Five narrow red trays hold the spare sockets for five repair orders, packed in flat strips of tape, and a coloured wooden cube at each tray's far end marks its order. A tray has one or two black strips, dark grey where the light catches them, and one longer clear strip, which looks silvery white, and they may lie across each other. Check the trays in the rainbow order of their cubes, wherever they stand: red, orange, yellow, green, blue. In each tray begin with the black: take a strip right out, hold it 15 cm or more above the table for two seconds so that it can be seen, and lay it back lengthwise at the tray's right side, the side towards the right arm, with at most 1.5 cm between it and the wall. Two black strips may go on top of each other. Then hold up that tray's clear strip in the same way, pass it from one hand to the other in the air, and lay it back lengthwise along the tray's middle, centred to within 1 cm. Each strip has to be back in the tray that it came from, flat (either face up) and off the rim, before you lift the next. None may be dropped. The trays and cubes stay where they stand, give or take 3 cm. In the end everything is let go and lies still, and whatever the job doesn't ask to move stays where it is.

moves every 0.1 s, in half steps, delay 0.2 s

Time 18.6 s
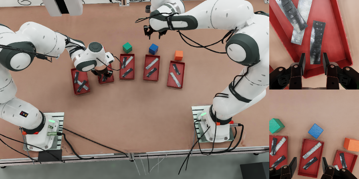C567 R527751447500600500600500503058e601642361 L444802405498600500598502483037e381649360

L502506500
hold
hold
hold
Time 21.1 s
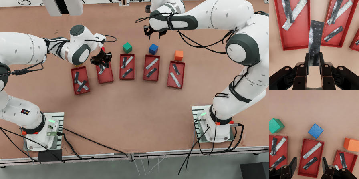C567 R527751447500600500600500503058e601642361 L453764409525597506594474521021e370637333

L485488481
L487488483
L489486485
L489486487
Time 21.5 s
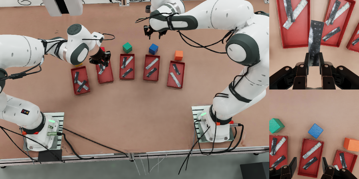C567 R527751447500600500600500503058e601642361 L453762409526596507593473523021e369637329

L489486491
L490490495
L492494499
hold
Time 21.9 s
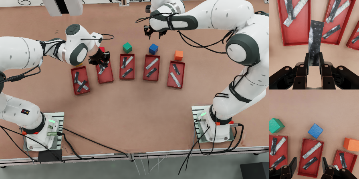C567 R527751447500600500600500503058e601642361 L452761407527596506593472523021e369637326

L502504502
L504504502
L506504502
L506504502
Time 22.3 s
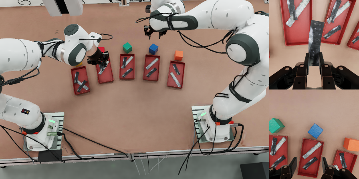C567 R527751447500600500600500503058e601642361 L451760407527596507593473523021e368636324

L506504502
L506504502
L506504502
L506504502
L506504502
L506504502
L506504502
L506504502
L506502502
L506500504
L506498504
L504498502
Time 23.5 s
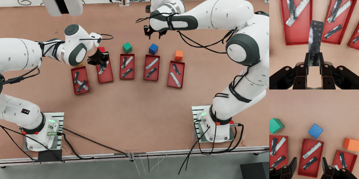C567 R527751447500600500600500503058e601642361 L451760406527596506593473523021e368636325

hold
hold
hold
hold
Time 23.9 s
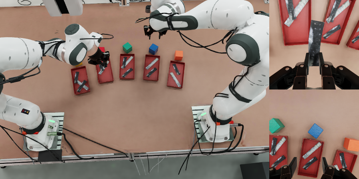C567 R527751447500600500600500503058e601642361 L452760407527596506593472523021e369637326

L498526500
L498550502
L498580502
L496602500
L494608500
L494610500
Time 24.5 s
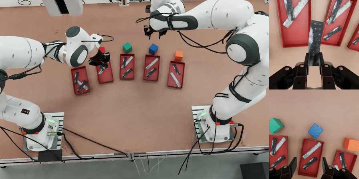C567 R527751447500600500600500503058e601642361 L452765407528596507593471524021e370637330

L494608502
L496604502
L494580502
L496572500
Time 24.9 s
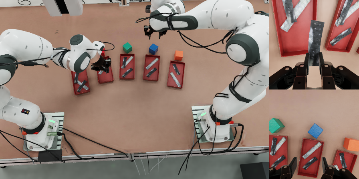C567 R527751447500600500600500503058e601642361 L452781408528596506593471523021e374640344

L502560498
L508552499
L510546497
L510534499
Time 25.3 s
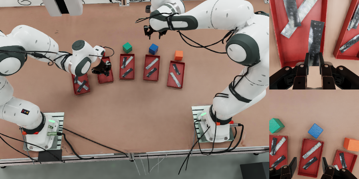C567 R527751447500600500600500503058e601642361 L451792408527596506593472523021e377645354

L510528499
L510522501
L510520501
L510520501
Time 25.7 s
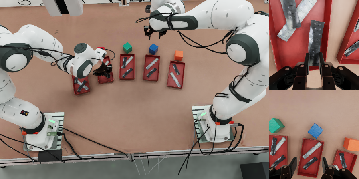C567 R527751447500600500600500503058e601642361 L452798408527596506593472523021e380648359

L508516499
L508512499
L508508499
L506506498
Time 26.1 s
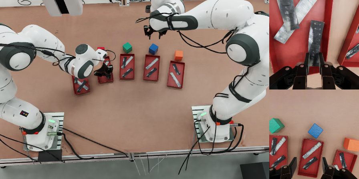C567 R527751447500600500600500503058e601642361 L453800408527596506593472523021e381649361

L504502498
L504506498
L502510498
L502508498
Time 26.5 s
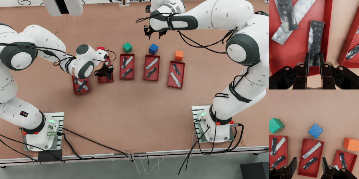C567 R527751447500600500600500503058e601642361 L453801408527596506593472523021e382650362

L502508496
L504504496
L504502498
L504502498
